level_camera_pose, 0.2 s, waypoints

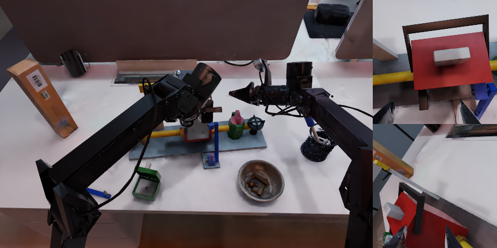R 129 514 532, -87 29 39, 48 69 55, 32. L -12 502 450, -1 80 61, 100 2 -1, 49. Camera 707, -3 77 63, 100 4 0
R532629383413529539548569555032 L497625362499580561600502499049

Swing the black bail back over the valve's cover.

R523629386402514514519585550031 L485632353501594534599504487028
